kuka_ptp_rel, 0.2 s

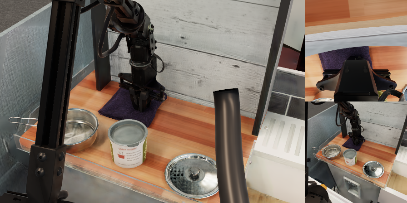R joints 15 33 8 0 49 18, 357 97 21, 3 0 -100, -5 -100 0, 3. Camera -146 -196 462, 70 38 -60, 47 -88 0

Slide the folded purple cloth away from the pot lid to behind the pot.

PTP_REL {A1 0.86, A2 0.26, A3 -0.50, A4 -0.01, A5 0.22, A6 0.90}
GRIP(2.2)
